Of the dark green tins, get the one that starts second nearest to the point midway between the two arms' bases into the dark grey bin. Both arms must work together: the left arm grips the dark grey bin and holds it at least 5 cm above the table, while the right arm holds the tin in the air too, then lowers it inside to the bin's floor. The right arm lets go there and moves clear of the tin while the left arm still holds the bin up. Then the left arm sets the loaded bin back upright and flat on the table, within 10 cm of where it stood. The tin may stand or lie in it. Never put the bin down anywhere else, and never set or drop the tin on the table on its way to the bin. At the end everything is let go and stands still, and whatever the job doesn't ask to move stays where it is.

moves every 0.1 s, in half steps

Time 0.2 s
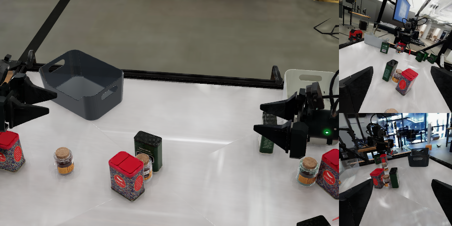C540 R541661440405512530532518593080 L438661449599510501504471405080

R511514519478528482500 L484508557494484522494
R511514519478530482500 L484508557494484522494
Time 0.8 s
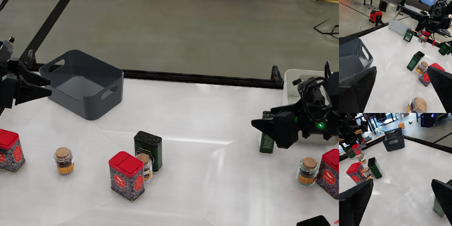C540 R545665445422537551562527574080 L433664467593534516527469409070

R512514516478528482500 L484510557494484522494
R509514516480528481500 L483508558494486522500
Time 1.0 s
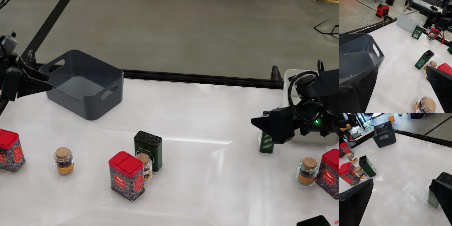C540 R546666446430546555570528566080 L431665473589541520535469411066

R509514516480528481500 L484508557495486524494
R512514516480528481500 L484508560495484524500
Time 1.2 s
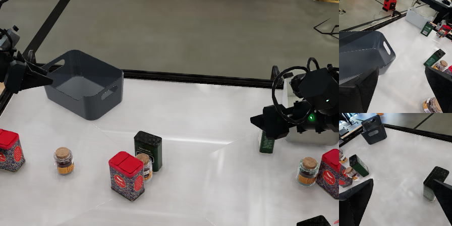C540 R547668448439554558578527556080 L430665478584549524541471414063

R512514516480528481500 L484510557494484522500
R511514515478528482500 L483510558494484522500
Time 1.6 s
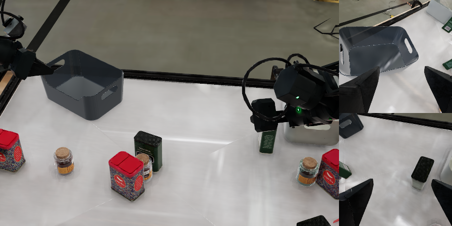C540 R550671451460569560591521536080 L426668490572563530555475421062

R511514515480526481500 L484510560495484524500
R510512513478528482500 L483510558494484522500
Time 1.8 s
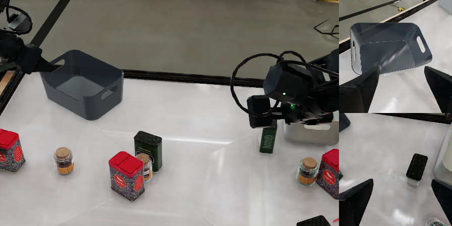C540 R551672452470576558595517526080 L424669496564570532562478424062

R512514514478528482500 L483508558494484522500
R511514512480528481500 L483508558495484524500
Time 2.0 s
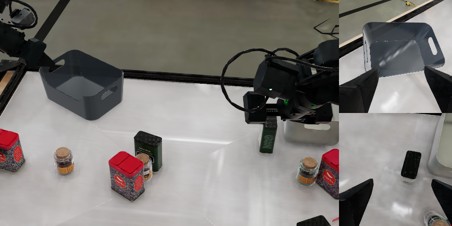C540 R552674454481581555598513515080 L423670502557575533567481428062

R507508508489516488500 L489504536496490514500
R506506506490514490500 L490504531495490512500
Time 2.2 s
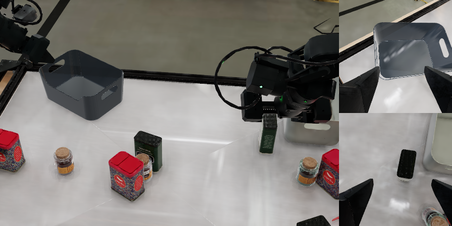C540 R553674454487584553599509509080 L421671506552578534571484431062

R507508508490516490500 L489506534496490514500
R507508508487516489500 L490506535496490514500
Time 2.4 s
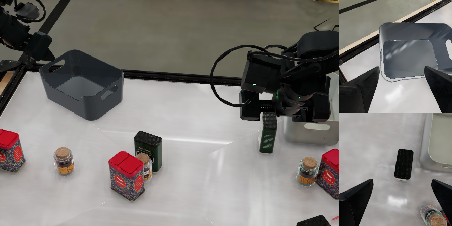C540 R553675455494587550600506503080 L420672509546581535574487434062

R505506504492510493500 L494504522498494508500
R502504503494508494500 L497500515499496505500
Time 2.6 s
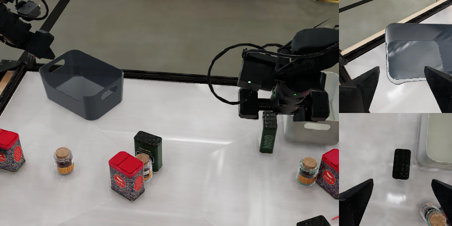C540 R554676455497588547600503499080 L420672511544583535575488435062

R502504503494508494500 L496502516497496506500
R503504505494508497500 L495502519499496505500
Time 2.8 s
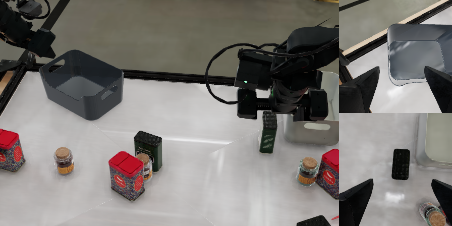C540 R554676456500589546600502497080 L420672512542584535576489436062

R504504502495508496500 L496500516499496505500
R504502502495506496500 L497502511499496505500
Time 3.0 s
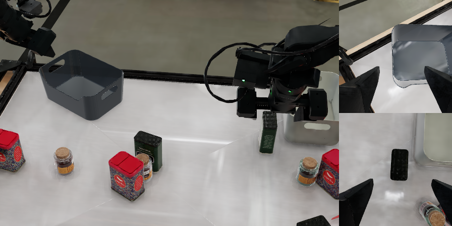C540 R554676456503590544600500494080 L419672514539585535577491437062

R502502503496504498500 L497500511
R502502503496504498500 L497500511499498503500
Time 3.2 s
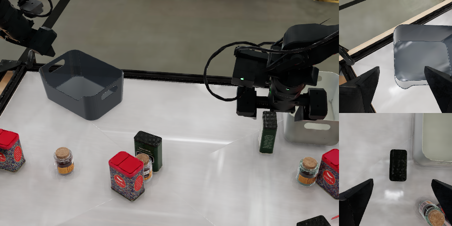C540 R555676457504590543600499492080 L419672515538585536578491438062

R504502502498504497500 L497500511500498504500
R503504501496506498500 L499500510
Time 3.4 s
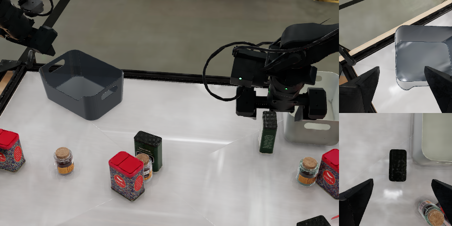C540 R555677457506590542600498491080 L418673516537586535578492438062

L499502505
hold
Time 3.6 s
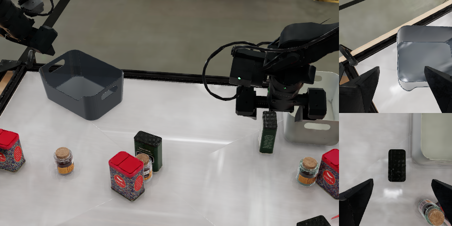C540 R555677457506591541599498490080 L418673517536586536579493439062

hold
hold
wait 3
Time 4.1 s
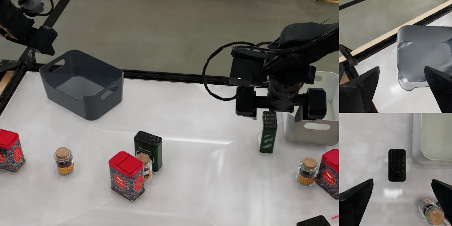C540 R555677457506591541599498490080 L418673517536586536579493439062

R498518508499500498485 L506524506498498501488
R497536515501500497485 L511546512498498501488
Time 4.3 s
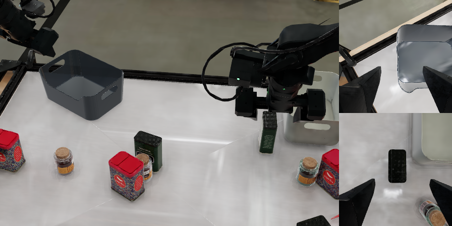C540 R555679458507591541599497489071 L419676517536586535579492439054

R498548517501500497484 L515560514500500500481
R495548519500498500491 L514560517499502498487
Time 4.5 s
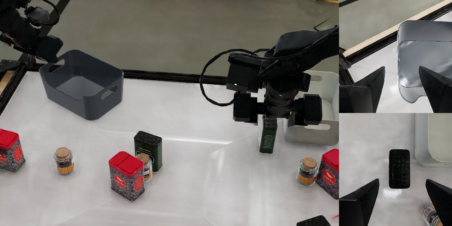C540 R555684459507591541599497489061 L420682519536586535579492439043

R497542518500500500493 L513558515499502498484
R497538515 L512554514500500500490
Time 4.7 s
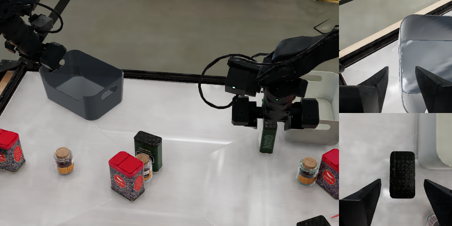C540 R554688461507591541599497490057 L421688520537586535578491439034

R498528508 L510540510500500500490
R500520507 L508528509500500500494
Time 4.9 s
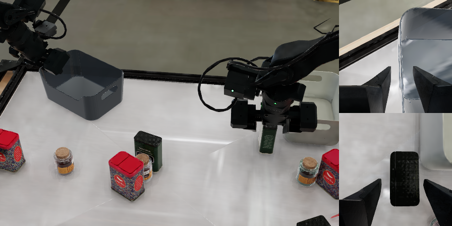C540 R554690462507591541599497489057 L422691521537586534578492438028

R500510504499498498460 L505514504500500500471
R501504502499498498460 L501504502500500500473
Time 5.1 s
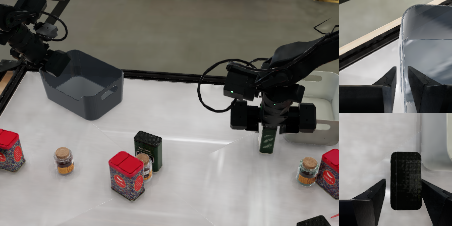C540 R554691462508591541599496490038 L423693521536586535578492438008

R500500500500500500460 L500500500500500500486
R500500500500502500469
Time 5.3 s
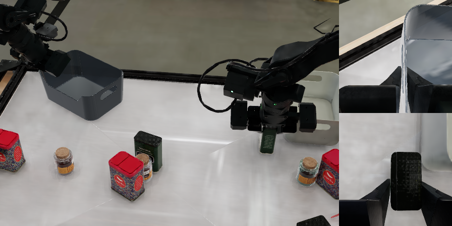C540 R554691462508591541599496490032 L423693521536586535578492438002

R499500498500500500469
R499502498500500500469
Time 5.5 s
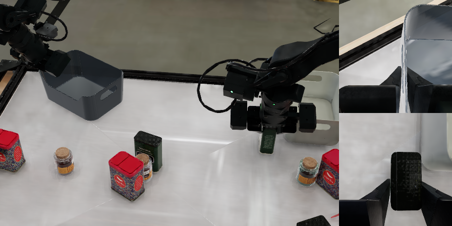C540 R554691462508591541599496490032 L423693521536586535578492438002

R502488499 L498490501
R503474501 L500480500
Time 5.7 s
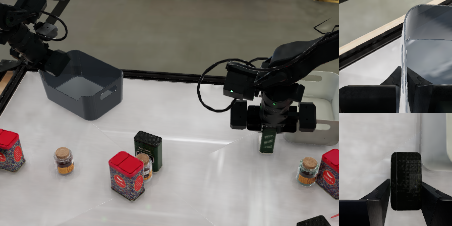C540 R554690462508591541599496490032 L422692521536587534578492438002

R498454501 L500462500
R500440500 L500450500
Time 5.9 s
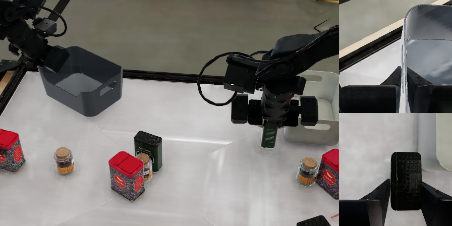C540 R554685462508591541599496490032 L422688521536587534578492438002

R500418500 L501434502
R500404500 L502426499
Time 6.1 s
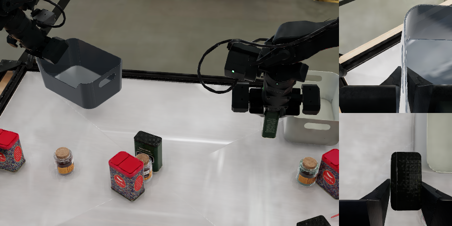C540 R554677463508591541599496490032 L422681521536587534578492438002

R497440499 L502452499
R500480500 L500484500
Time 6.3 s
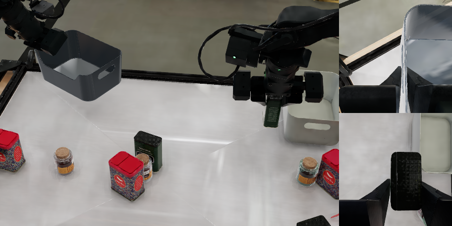C540 R554671462508591541599496490032 L423677521536587534578492438002

hold
hold
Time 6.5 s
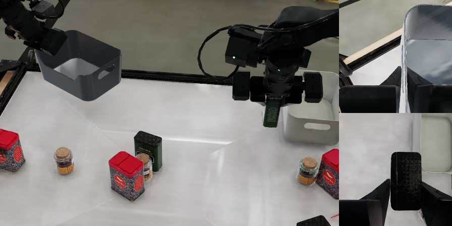C540 R554671462508591541599496490032 L423677522536587534578492438002

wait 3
R482482508500488500490 L523498487500498500498
R462464515500478500490 L544496472500494500498
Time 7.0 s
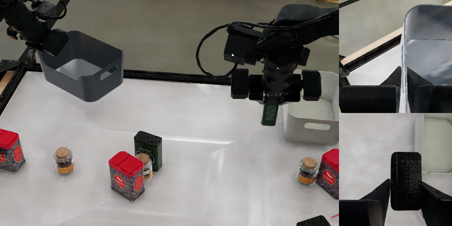C540 R551669463506591541600496494032 L425677520536587534579492439002

R451452519500472500490 L556494465499492498498
R450450517500470500490 L556490468502492499498
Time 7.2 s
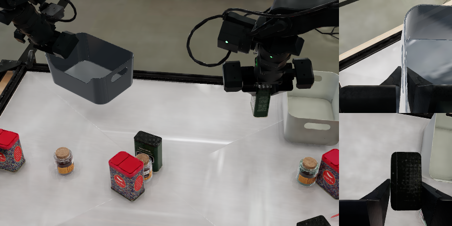C540 R546665465502591541600496504032 L431677516535587536581492441002

R451452514500470500490 L557490467502492499498
R452452516500470500490 L556494465500492500498
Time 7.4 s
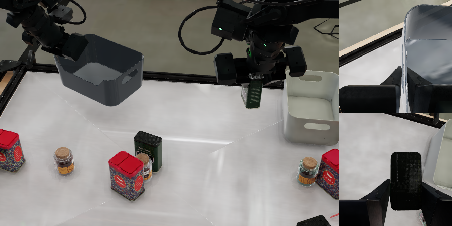C540 R541660467498591541599496515032 L437676513534586537582492443002

R453452518500470500490 L557492467499492498498
R451452519500470500490 L557492467499492498498
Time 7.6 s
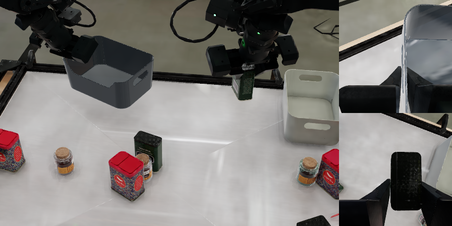C540 R536656469493592540597496525032 L443675509533586538583492445002

R448452518501470502490 L556492465500492500498
R448456518500470500490 L556492465500492500498
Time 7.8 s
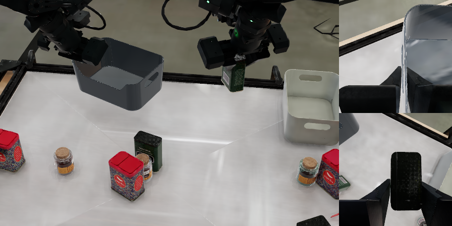C540 R531651471489592538594497535032 L448675506532586539585493447002

R446458519500470500490 L557492467500492500498
R445462517500470500490 L557492467500492500498
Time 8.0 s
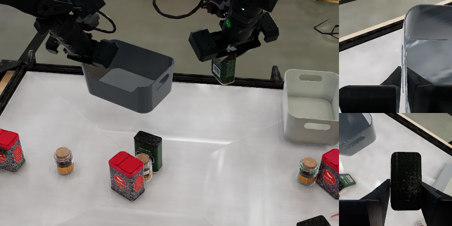C540 R526648473485592536590497544032 L454674503530587540586493450002

R442466519500470500490 L556490468502492499498
R440470520500470500490 L556492465502492499498
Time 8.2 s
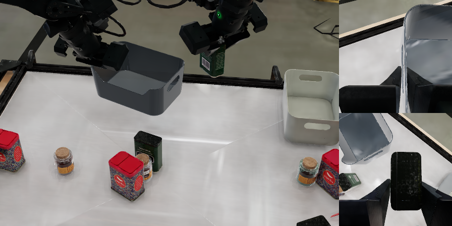C540 R520645475482592534585497553032 L460674499529586541587493452002

R437482522500470500490 L556492465500492500498
R437490522500470500490 L556492465500492500498
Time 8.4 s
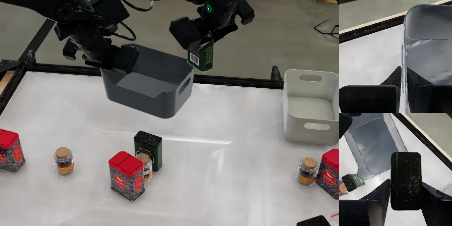C540 R513644477478592532579497562032 L465673495528586542589494454002

R439512521500470500490 L556492465499492498498
R446532519500470500490 L556492468500492500498
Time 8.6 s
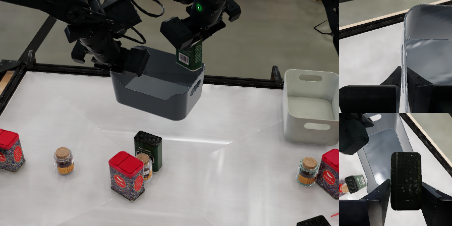C540 R507646479475593529572498570032 L471673492527586543590494457002

R461550513500476500490 L535494480
R474562508500482500490 L510496494
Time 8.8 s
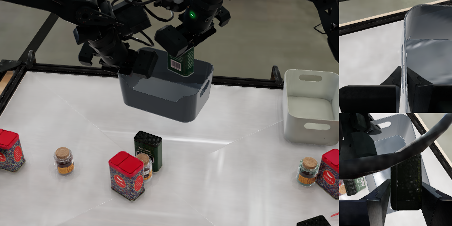C540 R504651480473593526566498575032 L474672490526586543591494458002

R489562504500492500490
R495552499
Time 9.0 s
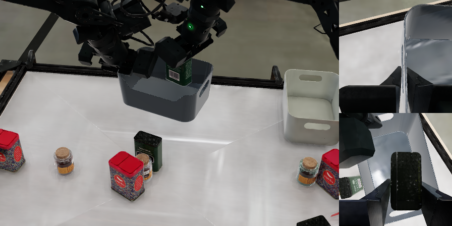C540 R503658481473593525564498577032 L474672490526586543591494458002

R498542501
R500522500
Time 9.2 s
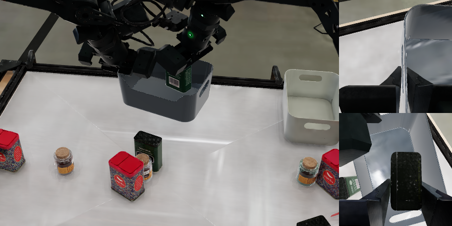C540 R503662480473593525564498577032 L474672490526586543591494458002

R500516500
R500518500
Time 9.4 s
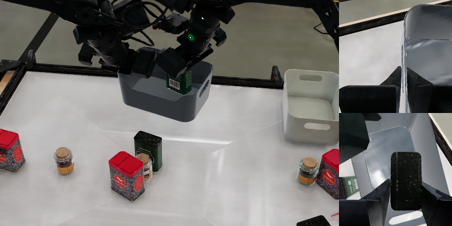C540 R504663480472593525564498577032 L474672490526586544591494458002

R500520500
R499516498
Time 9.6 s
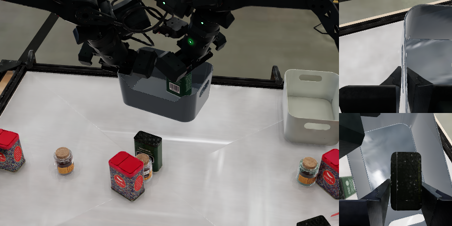C540 R504665480473593525564498577032 L474672490526586544591494458002

R498510501
R498508501
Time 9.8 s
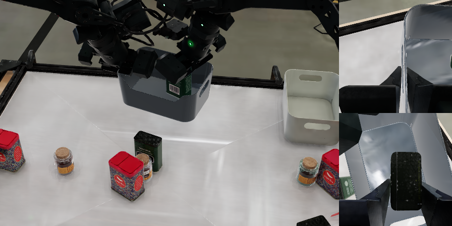C540 R504666480472593525564498577032 L474672490526586544591494458002

R500510500
R500510500
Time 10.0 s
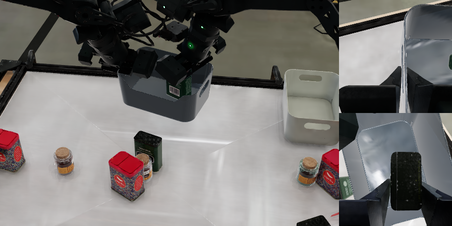C540 R504667480472593525564498577032 L474672490526586544591494458002

R500510500
R500506500
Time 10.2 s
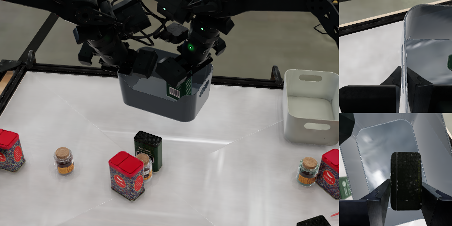C540 R504668480472593525564498577032 L474672490526586544591494458002

hold
hold
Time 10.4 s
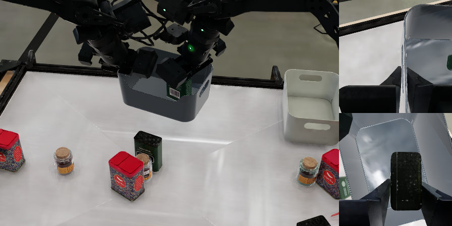C540 R504669480472593525564498577032 L474672490526586544591494458002

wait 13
R498504501
R498508501
R500512500
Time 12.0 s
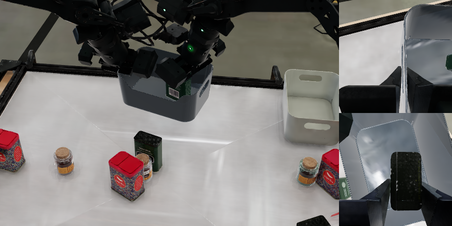C540 R503669480472593525564498577032 L474672490526586544591494458002

R500512500
R501512502
